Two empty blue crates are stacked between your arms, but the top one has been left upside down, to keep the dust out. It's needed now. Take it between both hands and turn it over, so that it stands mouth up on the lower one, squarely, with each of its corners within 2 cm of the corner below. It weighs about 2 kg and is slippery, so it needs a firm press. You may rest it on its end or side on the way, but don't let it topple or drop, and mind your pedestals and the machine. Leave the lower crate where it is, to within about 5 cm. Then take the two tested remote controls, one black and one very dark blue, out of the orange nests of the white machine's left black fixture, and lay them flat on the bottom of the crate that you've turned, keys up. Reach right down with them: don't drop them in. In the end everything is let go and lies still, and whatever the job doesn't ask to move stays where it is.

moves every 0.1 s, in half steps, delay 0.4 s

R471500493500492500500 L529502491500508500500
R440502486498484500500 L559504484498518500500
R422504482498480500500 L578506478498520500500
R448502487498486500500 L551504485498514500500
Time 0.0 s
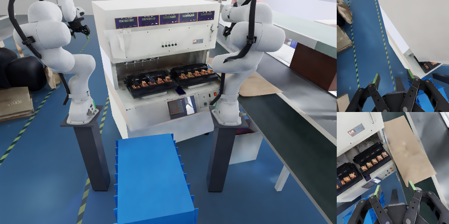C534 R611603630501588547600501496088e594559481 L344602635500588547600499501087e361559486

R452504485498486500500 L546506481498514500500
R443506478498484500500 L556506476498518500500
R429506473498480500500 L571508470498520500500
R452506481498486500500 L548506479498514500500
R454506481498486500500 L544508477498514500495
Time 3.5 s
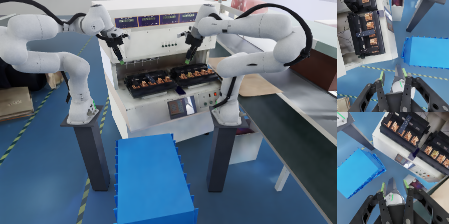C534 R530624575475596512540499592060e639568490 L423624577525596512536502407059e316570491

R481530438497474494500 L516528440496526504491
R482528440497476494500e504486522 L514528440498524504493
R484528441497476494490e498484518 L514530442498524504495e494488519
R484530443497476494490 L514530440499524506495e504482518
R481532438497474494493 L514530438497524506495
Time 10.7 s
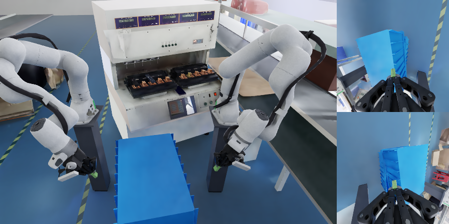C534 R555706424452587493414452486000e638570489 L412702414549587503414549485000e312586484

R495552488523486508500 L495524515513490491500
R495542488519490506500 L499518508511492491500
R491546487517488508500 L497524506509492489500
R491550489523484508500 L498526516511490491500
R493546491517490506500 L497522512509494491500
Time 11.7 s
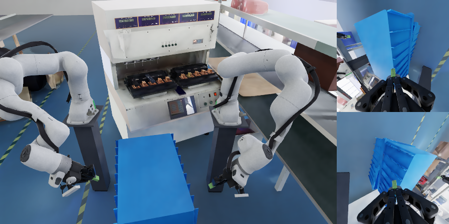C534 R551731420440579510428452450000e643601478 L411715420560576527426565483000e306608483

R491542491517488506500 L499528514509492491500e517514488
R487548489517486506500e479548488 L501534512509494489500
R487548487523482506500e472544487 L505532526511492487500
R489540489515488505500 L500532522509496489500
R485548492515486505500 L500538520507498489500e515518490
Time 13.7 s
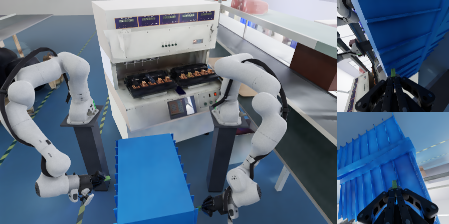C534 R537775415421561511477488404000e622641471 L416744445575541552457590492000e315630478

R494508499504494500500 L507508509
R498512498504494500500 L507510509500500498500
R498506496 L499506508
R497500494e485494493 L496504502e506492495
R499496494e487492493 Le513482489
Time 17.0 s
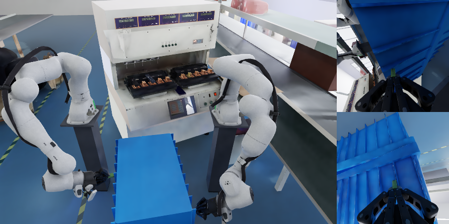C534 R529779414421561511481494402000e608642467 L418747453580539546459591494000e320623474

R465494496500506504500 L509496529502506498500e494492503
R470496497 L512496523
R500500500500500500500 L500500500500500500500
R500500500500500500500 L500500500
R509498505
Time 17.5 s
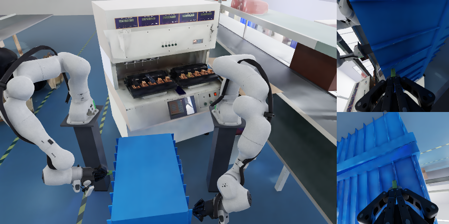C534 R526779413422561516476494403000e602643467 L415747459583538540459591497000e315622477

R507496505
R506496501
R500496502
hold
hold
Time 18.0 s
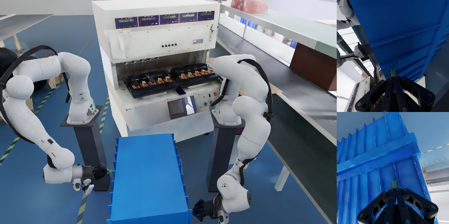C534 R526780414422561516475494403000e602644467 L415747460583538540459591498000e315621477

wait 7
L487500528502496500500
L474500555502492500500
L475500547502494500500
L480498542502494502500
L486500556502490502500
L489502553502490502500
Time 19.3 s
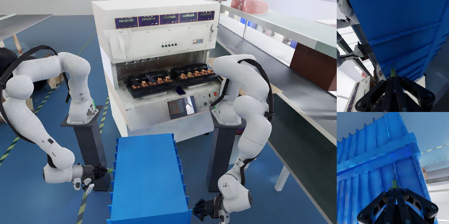C534 R526779414422560516475494403000e603643467 L414747463583538542460592497000e314621477

L487502548500492502500
L486500558502490502500
L489498553502492502500e491496507
L495502547500494502500e489502507
L499500550502494500500
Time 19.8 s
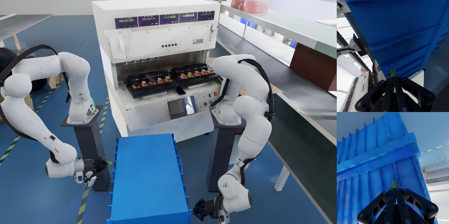C534 R526779414422560516475494403000e603643467 L411748476580537547460592496000e312619478

L499502550
R500500502500494500500 L500506520
R498500502498490502500 L500502500
R498500502498492502500 L502498500
R496500500 L504500502
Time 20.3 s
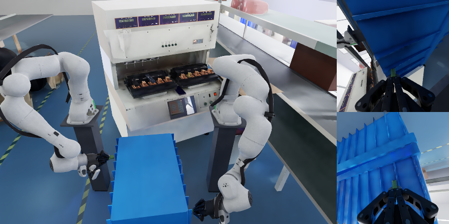C534 R526779414422560516475494403000e603643467 L411747490577536553460592495000e310618479

R494500497 L506498501
R490500499 L508498501
R492500499500502500500e482498498 L511496505
R492500499e482498498 L511496507
R490502497 L511496511502502500500e491508507
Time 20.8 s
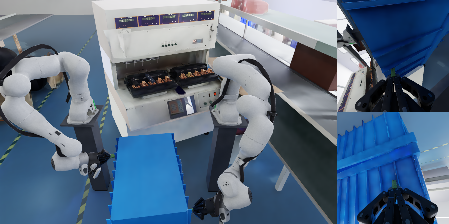C534 R526779414420559512480493402000e605643467 L411747491577536553460592495000e310619480

R487502495500502500500 L514496517502504498500e489512509
R483500494500504500500 L514496521
R479500492 L515496525502504498500
R477500492502504500500 L515498525
R500500500500500500500 L500500500500500500500
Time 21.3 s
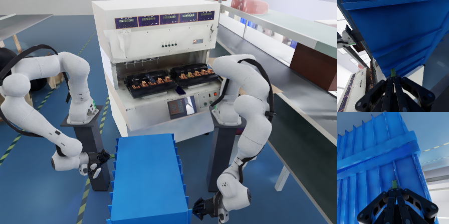C534 R525778414420559513479493403000e603642466 L411747491577537552459591495000e309619480

R500500500 L500500500
R508500503
R506500501
R506500501
hold
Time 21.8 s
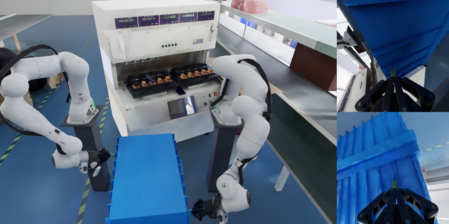C534 R524778413421559515476493403000e601643466 L411747494578537550460591496000e307620482

hold
hold
hold
hold
hold
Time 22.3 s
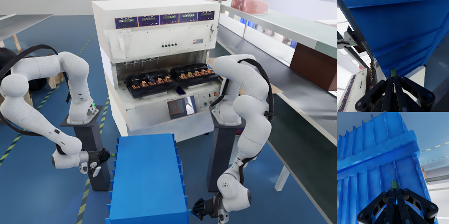C534 R525778414421559515477493403000e603642466 L411747493578537551460592496000e307620482

hold
R496500500 L486500483500502500500
R494498501 L472500467498504500500
R492498501500502502500 L469500449498506500500
R492498501 L474496448498508500500
R492500499 L486498447498508500500
R492504497 L488498447498508500500
R490504497 L490498445498508498500
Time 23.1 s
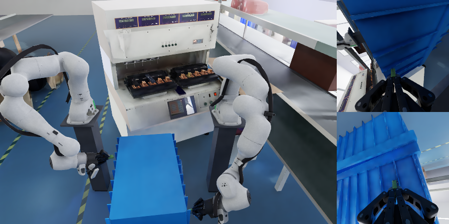C534 R524778414421560515476493403000e602642466 L409748489579537549460591496000e307619482

R486502497 L490500445498508498500
R482500498502502500500 L494500444500508500500
R480500498 L496500444500506500500
R480500498 L499500448
R482500498 L499502456500502500500
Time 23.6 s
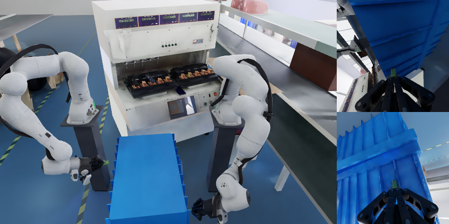C534 R524778414421559515476493403000e601643466 L405747476582538543460591497000e306619483

R484500500 L500502466
R482500498 L498500482
R478500498500500502500 L495500494
R476500499 L496500498
R476500501500502500500 L494500499
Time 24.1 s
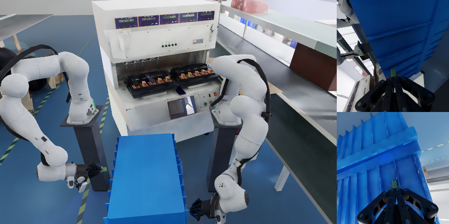C534 R522778414422560517474493404000e599643466 L406747463584538540460592498000e307621482

R476500501 L496500498
R476500501
R478500500
R480500500
R478500500502502502500
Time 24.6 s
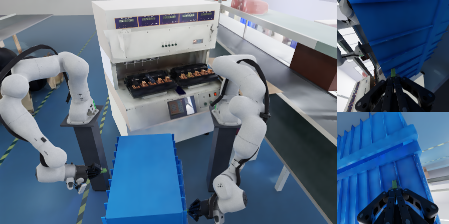C534 R519779413422560517473493404000e598644466 L405747462584537539460592499000e308621482

R476500499
R476500501
R478500500
R482498502
R484498502
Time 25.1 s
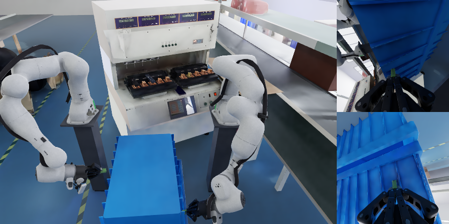C534 R517779413423561518472493404000e596644467 L405748462584538539460592499000e307621482

R484498502
R484500502
R484500502
R484500502
R486498501
R486498501
R488498501
R488500501
R488500501
R500500502500500500500
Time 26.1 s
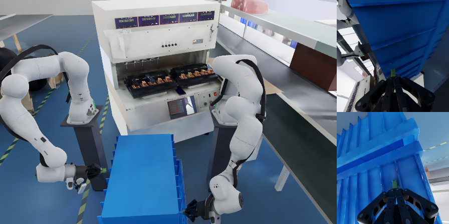C534 R515779413423561519472494404000e595645467 L405747462584538539460591499000e307621482

R512502503 L502500500
R519506530
R520510558 L502500498
R513510569
R505510564
R500510562 L502500498
R499512566
R499512564 L504500498
R498512562
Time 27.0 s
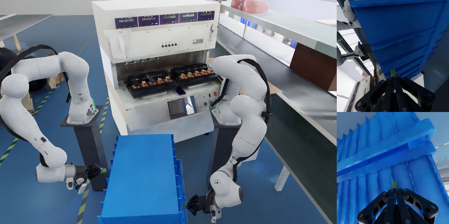C534 R519781424423561519471494404000e600642466 L405747462584538539460592499000e308621482

R495512563
R493514563
R493512563
R492514561e507510505 L502500498
R488512562e496508502 L504500498
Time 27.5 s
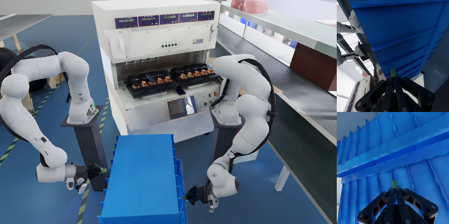C534 R519785442423561520471494404000e606642467 L406747461584538540460591498000e308621481

R482512562
R480512562
R487508533 L504502500
R490502503 L506500499
R491498489 L510500501
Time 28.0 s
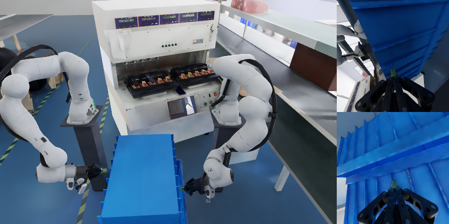C534 R517789460423560519471494404000e608645468 L406747461584538540460592499000e308621481

R487498495 L510500501
R490498499e477494494 L512498501
R494500497e477492494 L512496501
R494498497 L512494501500502498500
R490498497500498504500 L510496503
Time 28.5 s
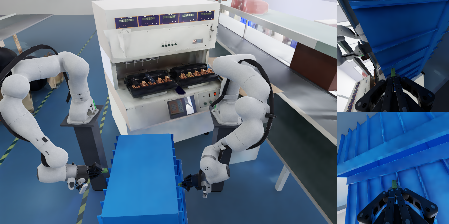C534 R514790466423561519471494404000e605645468 L407747461584538540460592499000e308622481

R492498497 L512494503e509494493
R492498497e488496497 L516494502e511494491
R492498497e481494496 L518490502
R494498497 L521486504
R496498496 L526476503
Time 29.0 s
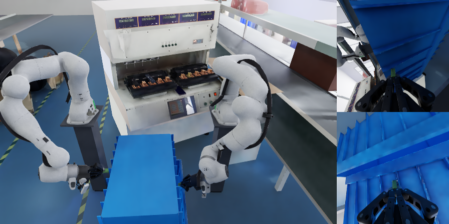C534 R513789466423560519472494404000e601644467 L409747461584537539460592499000e309622481

R498498498501498506500 L533466505
R500498498501498506500 L539458504
R500498498501498506500 L539458504
R502500498499498506500 L541456504
R502500498499498506500e498502500 L545454503
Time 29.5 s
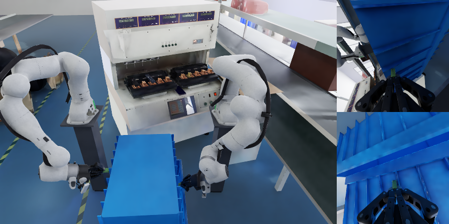C534 R513789466422560519472494404000e600643466 L410746461584538539459591498000e310619480

R504500498499498508500e500502500 L549450505
R506500497501498506500 L551448505
R506500497501498506500 L555446504
R506500497501496508500 L559442504
R506502497499496508500 L561444506
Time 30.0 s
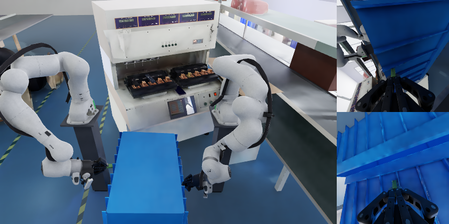C534 R515789466420557518473492404000e602644467 L417736462584538539460592499000e310614479

R504502498499496508500 L559448506
R506504497499498508500 L561450506
R506504497499498508500 L563450505
R502502498501498506500 L547466505
R502502498500498504500 L543466504
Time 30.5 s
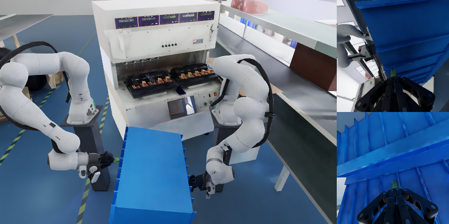C534 R519790466417554516476491403000e604645467 L429724462584537539460592499000e312607478

R502502498499498506500 L547462505
R504504498499498506500 L557450506500500502500
R504506498499498506500 L557454506
R502506498 L549464505
R502504498500498504500 L543470504
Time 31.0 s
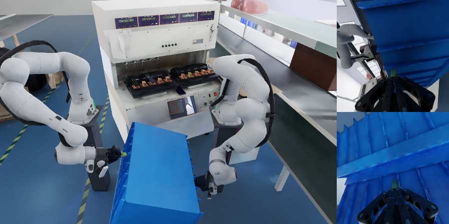C534 R522791466415551515477490403000e606646468 L440714462585537539461592499000e316603476

R502504496 L532478503
R500502496500498504500 L528482503
R500504498 L524486503
R500504500498498504500 L523488504
L521490504
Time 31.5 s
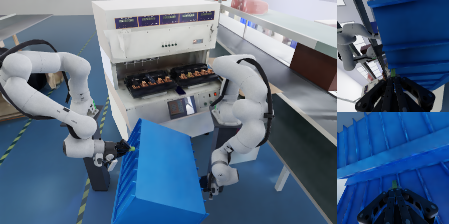C534 R524792466414548514478490403000e604647468 L452704463584538539459591499000e321599474

R500502498 L518492502
R500504496 L516492502
R500504496 L516492502
R500502498500500504500 L516492502
L512496503
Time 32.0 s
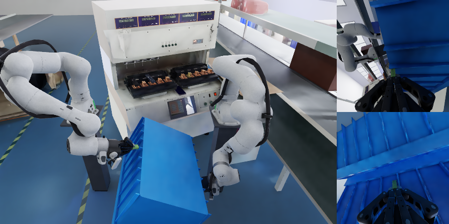C534 R525793466413547513479489403000e602647468 L457701463584538539459591499000e323599473

L508498501
R496502496 L504500502
R496502498
L504500502
L504500502
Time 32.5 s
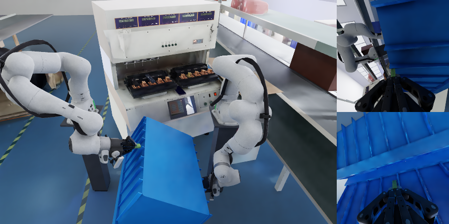C534 R525793466412546513479489403000e600647468 L459700463584538539459591499000e324599473

hold
hold
R526486495500504496500 L510496503
R551470491499508494500 L518494502
R569456487499512494500e559448486 L524490503
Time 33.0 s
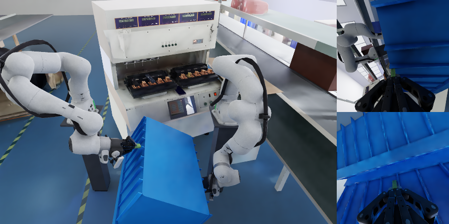C534 R525794466412545513480489403000e600647468 L459700463584538539459591499000e324599473

R542470496500506498500e556470496 L516494502
R534474500498508496500 L514496503
R540468500495512492500 L514496503
R555450488497516492500e537438490 L520494502
R538466494500510496500e549466503 L516496502
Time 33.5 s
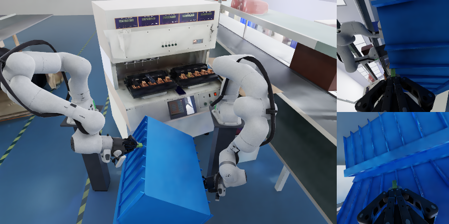C534 R535788464414548517474488404000e606640466 L462698464584538539459591499000e326598472

R532468501498508498500 L514498503
R536460500494514497500 L514496503
R545440491491520493500e530430497 L520494502
R530460495495512494500e539458506 L516496502
R526464501494510499500 L514498501
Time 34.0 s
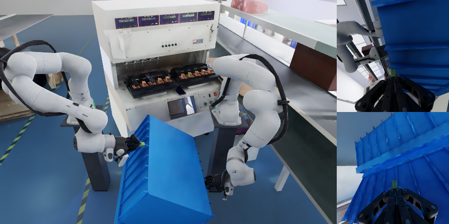C534 R545780462418552524465486407000e615630465 L465697464584538539460591499000e328598471

R528454503488516499500 L512498501
R531432493487520495500e523424506 L518496502
R524424498487522495500e529422511 L520496502
R520432502486520497500 L520496502
R514440501486518499500 L516498502
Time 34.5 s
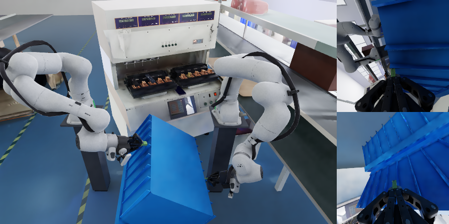C534 R553770461422556530453481414000e622619466 L469696464584538539460591499000e330599470

R502438502484520498500 L516498502
R494436503482522500500e516440520 L518498502
R498444504486518499500e529452525 L516498502
R496442502486516501500 L516498502
R488440505482518502500 L514500503
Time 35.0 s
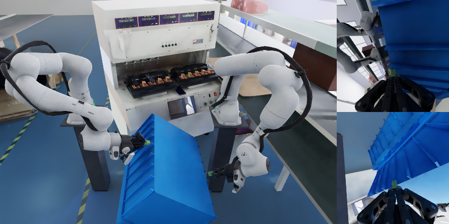C534 R558752459430561536438471428000e626601468 L473694464584538539460591499000e332599470

R478442504484518500500 L512500501
R478444504486516499500 L514500501
R476446504484518502500e506456523 L514500501
R473444507482516502500e509456525 L514500501
R469444507484514502500 L512500501
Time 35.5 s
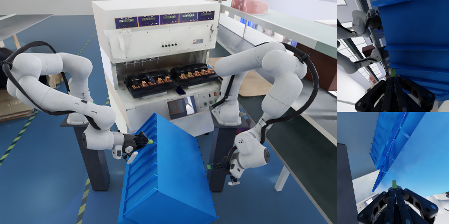C534 R556739459434565538428460443000e628589472 L476693464584538539460591499000e335599469

R463448510484516504500 L510502501
R452444505484518502500 L510502501
R474468505490508499500 L508502501
R475472507492508501500 L506502501
R461468508488510505500 L508502501
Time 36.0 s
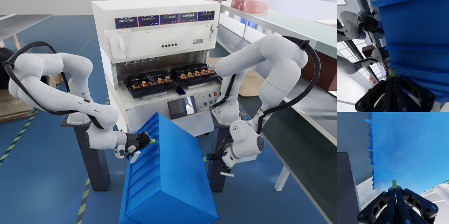C534 R549724460439570538421452461000e626576477 L480692464584538539460591499000e337599468

R445452508486514503500 L510502501
R470470505490508499500 L508502501
R470476505494506501500 L506504501
R454472507492506503500 L504502502
R437462509488508503500 L506502501
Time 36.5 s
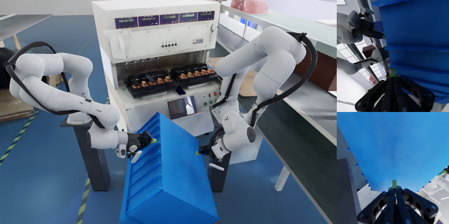C534 R536712462442572538419446479000e621568480 L482691465584537539460592499000e338600468

R464478506492504499500 L506502501
R467484508496504500500 L506502501
R452480507494506503500 L504502500
R430472507492506501500 L506502499
R458484502 L504502500
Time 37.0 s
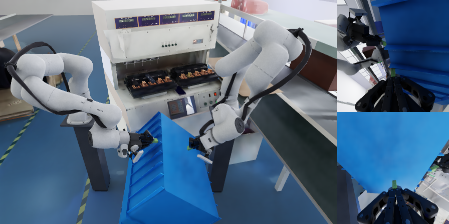C534 R524704463443574536419443489000e616563482 L483691465584538539460591499000e340600467

R464490504498502498500e483500496 L504502500
R452488503e485508490
R428484507498502502500 L502502500
R454492503
R508498501 L522498502
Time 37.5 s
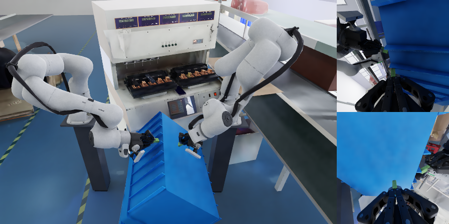C534 R512699465444575535419442495000e610562481 L485691465584538539460591499000e341600467

R546500499 L540496502
R563498503 L563492503
R565496505 L569494503
R565498505 L568496501
R561500506 L560496500
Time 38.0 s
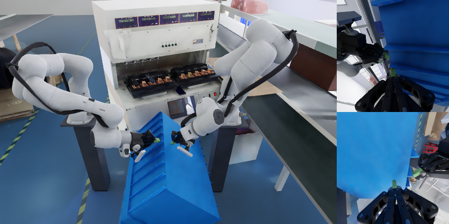C534 R505697466444575535419441496000e608563480 L487690465584537539460592499000e343600467

R539500506 L538496500
R529502505 L522498500
R526502503 L514498499
R533504505 L516498498
R526504503 L512500501
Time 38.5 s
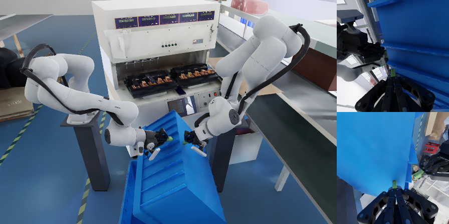C534 R519697466444575535419441496000e617560485 L503689466584538539459591499000e355603465

R516502502 L502496498498500500514
R512502503 L494492497498500500513
R516504502 L490488499500500500511
R518504502 L490488501
R516504502 L490490501
